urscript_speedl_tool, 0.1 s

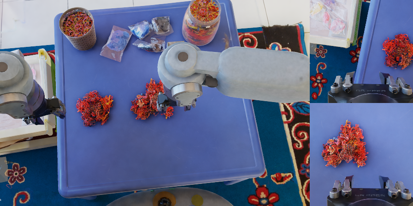R 55 899 258, 0 100 -1, 99 0 10, 52. L -269 871 224, 0 100 0, 96 0 29, 52. Camera 994, 0 96 30, 100 0 0

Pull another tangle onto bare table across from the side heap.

speedl(in_tool([0.034, -0.118, 0.029, 0.00, 0.01, 0.15]), a=5) # right
rq_move(127) # right
speedl(in_tool([-0.006, 0.004, 0.002, 0.00, 0.00, 0.00]), a=5) # left
rq_move(127) # left
